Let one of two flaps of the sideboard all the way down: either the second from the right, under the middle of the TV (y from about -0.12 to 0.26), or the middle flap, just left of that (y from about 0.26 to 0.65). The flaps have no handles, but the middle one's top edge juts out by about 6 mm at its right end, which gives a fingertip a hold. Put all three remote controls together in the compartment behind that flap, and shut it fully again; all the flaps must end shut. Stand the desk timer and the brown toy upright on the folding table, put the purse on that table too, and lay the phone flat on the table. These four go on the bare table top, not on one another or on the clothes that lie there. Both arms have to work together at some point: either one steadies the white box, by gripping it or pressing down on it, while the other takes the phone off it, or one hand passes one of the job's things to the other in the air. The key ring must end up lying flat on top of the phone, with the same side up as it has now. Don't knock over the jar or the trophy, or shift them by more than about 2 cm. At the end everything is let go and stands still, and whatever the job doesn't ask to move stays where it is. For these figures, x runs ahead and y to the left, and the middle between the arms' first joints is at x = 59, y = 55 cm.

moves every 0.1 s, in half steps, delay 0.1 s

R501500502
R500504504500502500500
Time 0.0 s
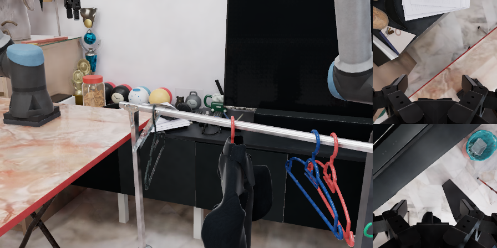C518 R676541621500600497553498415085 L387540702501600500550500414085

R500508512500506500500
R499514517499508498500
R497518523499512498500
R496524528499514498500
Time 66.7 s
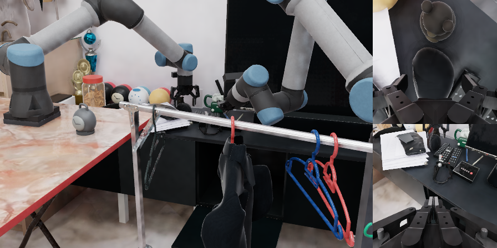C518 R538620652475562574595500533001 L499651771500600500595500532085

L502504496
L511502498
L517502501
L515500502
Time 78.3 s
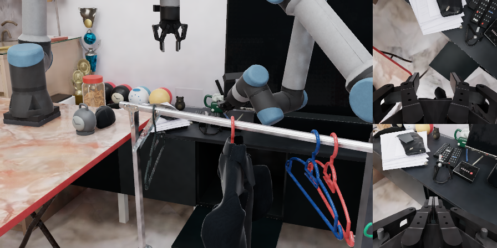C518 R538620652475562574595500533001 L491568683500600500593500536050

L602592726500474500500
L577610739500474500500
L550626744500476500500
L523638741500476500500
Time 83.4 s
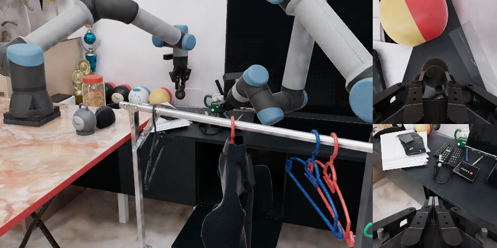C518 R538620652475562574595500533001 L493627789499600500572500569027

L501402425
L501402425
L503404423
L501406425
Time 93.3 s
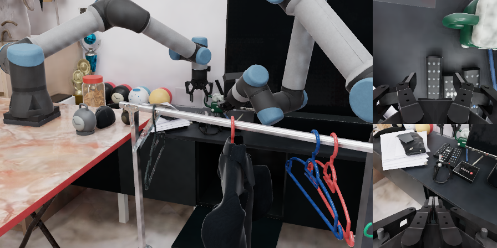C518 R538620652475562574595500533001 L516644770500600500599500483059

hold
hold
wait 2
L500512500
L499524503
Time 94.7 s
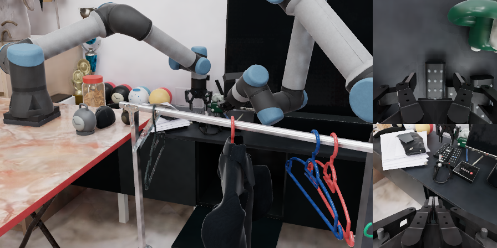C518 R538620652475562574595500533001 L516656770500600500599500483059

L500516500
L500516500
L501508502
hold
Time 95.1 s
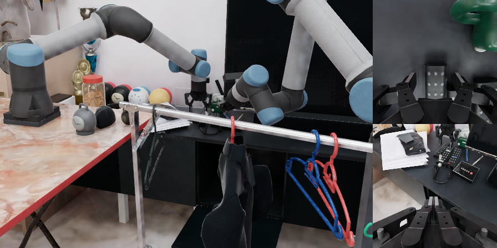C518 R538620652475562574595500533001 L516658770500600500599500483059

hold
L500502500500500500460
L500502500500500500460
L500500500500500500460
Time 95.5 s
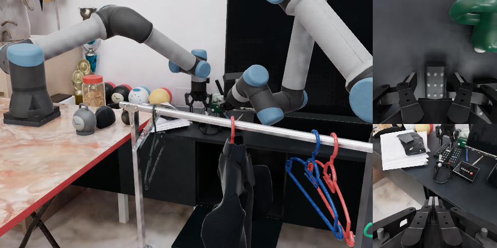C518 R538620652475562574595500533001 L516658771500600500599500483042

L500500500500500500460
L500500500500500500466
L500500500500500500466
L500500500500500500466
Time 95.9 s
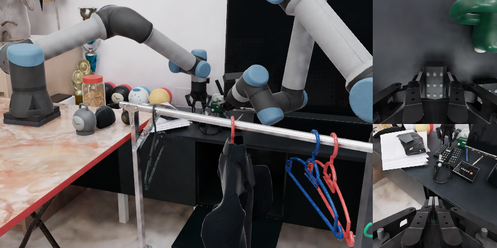C518 R538620652475562574595500533001 L516658771500600500599500483034

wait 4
L500488500
L500476500
L500466500
L500462500
L501460502
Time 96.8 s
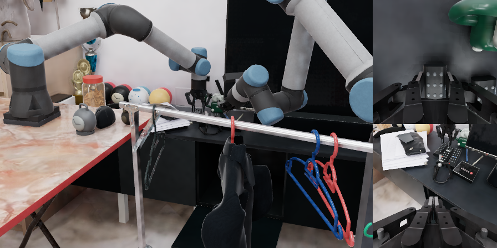C518 R538620652475562574595500533001 L516655770500600500599500483034

L501458502
L501464502
L503462501
L503460501
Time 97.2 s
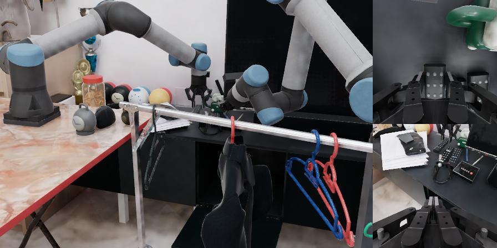C518 R538620652475562574595500533001 L516650770500600500599500483034

L501456502
L500456500
L500458500
L502456499
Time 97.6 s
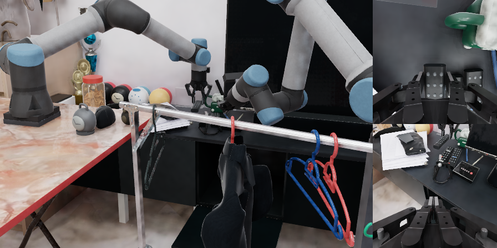C518 R538620652475562574595500533001 L515644771500600500599500483034

L503458501
L503460501
L501462495
L500460488500498500490
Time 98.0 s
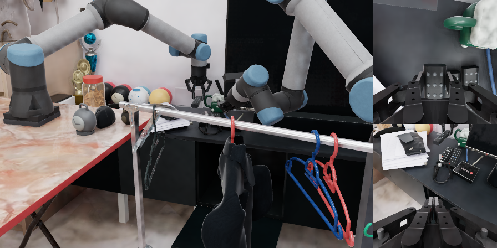C518 R538620652475562574595500533001 L515638770500600500599500483034

L498458485
L500458484500496500490
L501460483
L501460483502496499490
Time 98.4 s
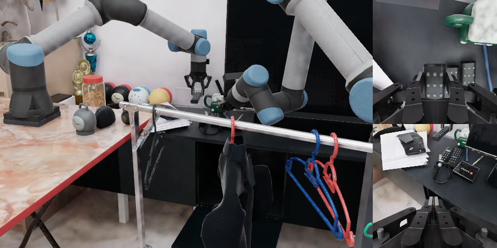C518 R538620652475562574595500533001 L515633768499600500599501485034

L500460481
L501466486
L500470481500496500490
L499474475
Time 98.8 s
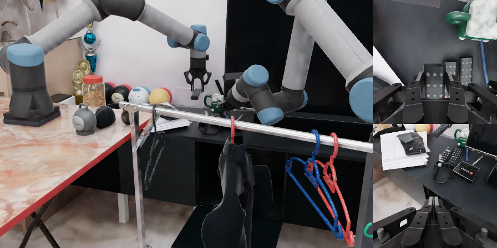C518 R538620652475562574595500533001 L514628766499600500599501487034

L497472469500494500490
L498472471501496497490
L498472471501494497490
L500472469
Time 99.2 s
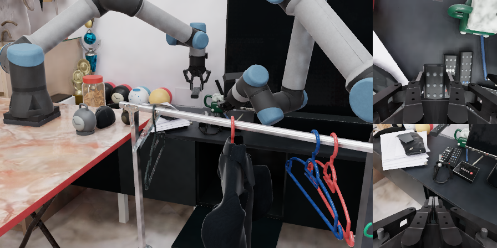C518 R538620652475562574595500533001 L513625761499600500600501490034

L499472468500494500490
L499474472
L499474472502494499490
L499474472
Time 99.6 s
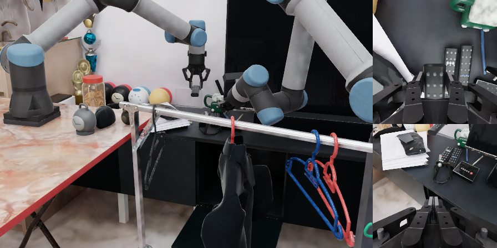C518 R538620652475562574595500533001 L512622756499600500600501493034

L497472469502494499490
L497472469
L497472469500494500490
L498474471499494498490
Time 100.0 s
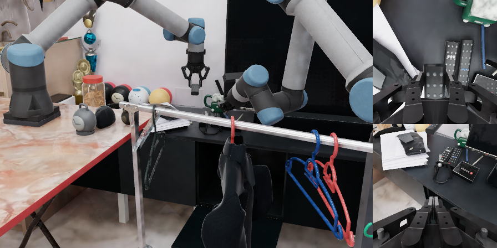C518 R538620652475562574595500533001 L511619751499600500600501497034

L497474472501494497490
L498476473501496497490
L499474472502496499490
L498474471500494500490
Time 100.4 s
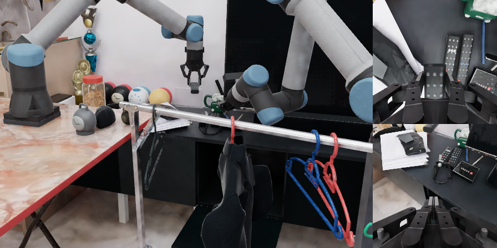C518 R538620652475562574595500533001 L510616746499600500600501500034

L497474469
L496474470500496500490
L497474469502496499490
L497474469502494499490
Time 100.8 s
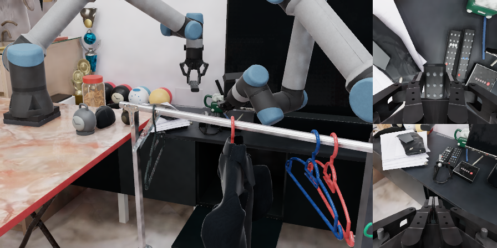C518 R538620652475562574595500533001 L509613741499600500600501504034

L497474469502494499490
L497476472
R477474512500500500514 L489458443499490498490
R452448522500500500512 L483440414499484498490
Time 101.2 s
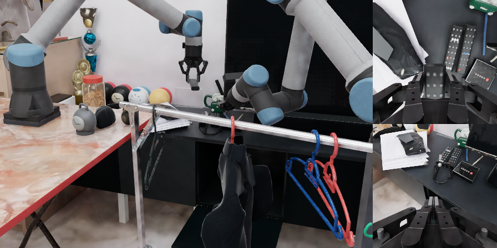C518 R537619652475562574595500533002 L507609736499600500600501507034

R430422531501500502526 L480424390501478497490
R426416533501500502514 L480424390502480499490
R421412536501500502530 L478424391502480499490
R421412536500500500517 L478426391500480500490
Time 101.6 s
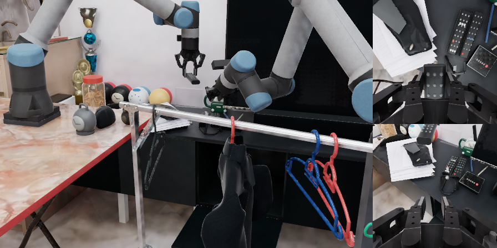C518 R525605659475562574595500532030 L503597716499600500598501521034

R424416532500500500528 L479430396500480500490
R428418532500500500515 L481432399500480500490
R455446518501500502512 L488456437502488499490
R479474508 L495478473
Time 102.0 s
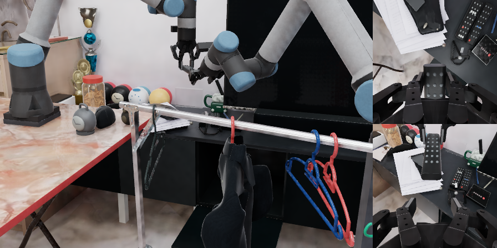C518 R512592664475562574595500532058 L500586699499600500594501533034

R499494498 L499496498
R497496499 L498496497
R497496499 L501496497
L501494497
L501496497
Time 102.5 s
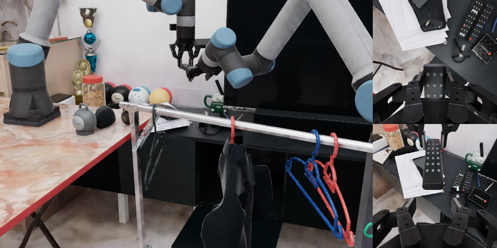C518 R512592664474562574595500532058 L500586699499600500595501533034

hold
hold
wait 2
R495488515
R490478530502498499500
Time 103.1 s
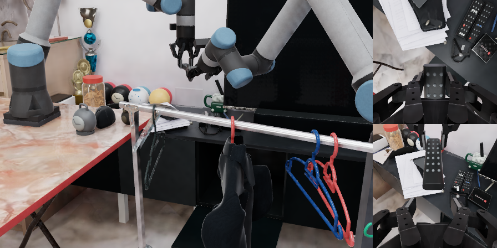C518 R512591665474562574595500532058 L500585699499600500595500532034

R486470542
R487470543500496500500
R492480533
R498492520
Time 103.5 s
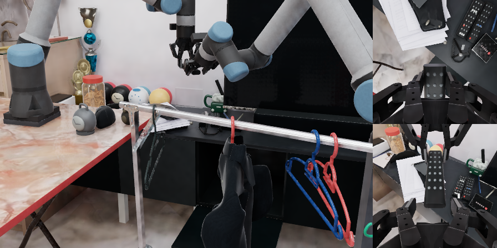C518 R509586671473562574594500534058 L500585699499600500595500532034

R502500511
R501502509
R501504509
R501506509
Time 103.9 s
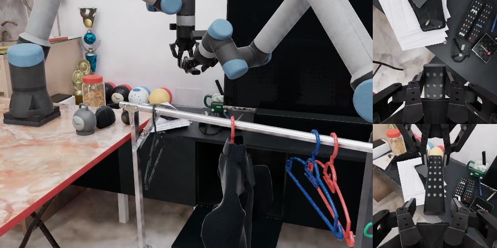C518 R508585672473561574594500534058 L500585699499600500595500532034

R502506511
R502508511
R502508508
R502510508
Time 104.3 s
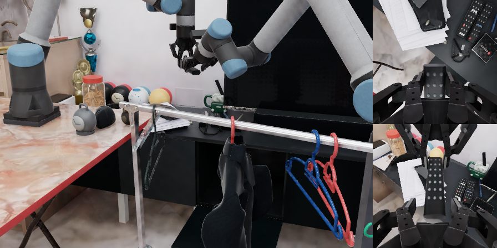C518 R508585673473561574594500534058 L500585699499600500595500533034

R502510508
R502508508
R502508508
R501508509
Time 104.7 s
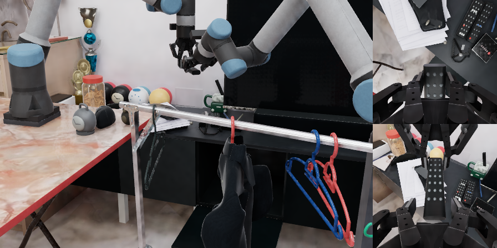C518 R508585674473561574594500535058 L500585699499600500595500533034

R502508508
R503508505
R505510504
R504510502499500498460
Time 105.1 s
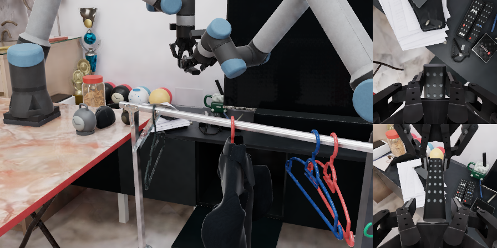C518 R508585675473561574594500534058 L500585699499600500595500533034

R504510502499500498460
R502506503499500498460
R501504502500500500460
R501504502500500500466
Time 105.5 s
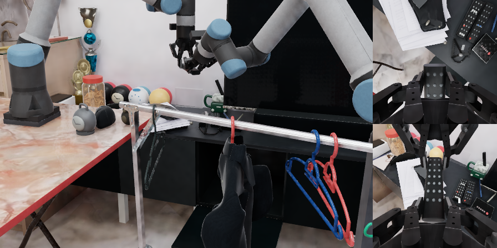C518 R508585675473562574594500535034 L500585699499600501595500533034

R501502502500500500466
R503504501500500500466
R503502501
R501502502
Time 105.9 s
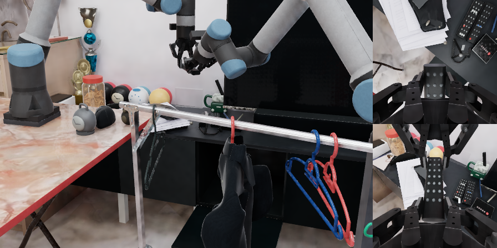C518 R508586675473561574594500535034 L500585699499600501595500533034

hold
hold
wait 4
L502500499497500499524
L502500499497500499524
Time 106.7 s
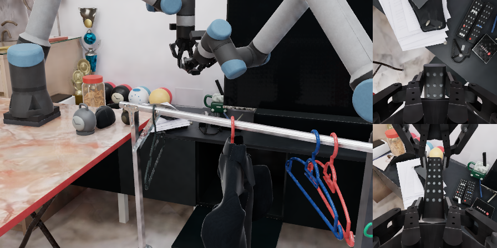C518 R508586675473561574594500535034 L499585699499600501595500533034

L502500499499500498524
L500500500500500500517
L500500500500500500506
hold
